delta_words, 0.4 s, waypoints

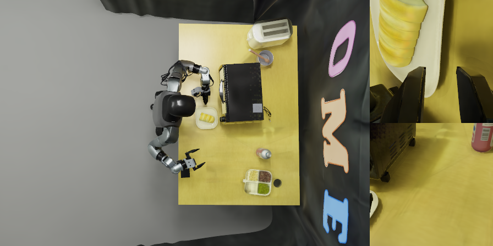R 137 1791 -173, 89 24 39, 39 6 -92, 82. L 179 1947 166, 6 65 -76, -5 76 64, 19. Camera 1988, 2 100 2, 100 -2 0

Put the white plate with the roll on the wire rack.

R right 43 down 7 away 22 tipnear 4 ccw 2 tipleft 6 L right 6 down 17 near 20 cw 1 close 1
